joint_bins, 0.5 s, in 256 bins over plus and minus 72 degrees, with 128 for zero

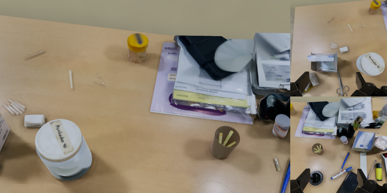R joints -2 -64 -6 -162 -3 126 -9, 349 -344 386, 48 0 -88, 6 -100 3, 88. L joints 4 -63 7 -164 1 127 14, 346 361 362, 45 -3 -89, -9 -100 -2, 88. Camera 4 -5 857, 59 1 -81, 11 -99 6

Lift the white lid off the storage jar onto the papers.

159 143 129 122 136 146 113 255 97 148 161 127 130 138 188 254
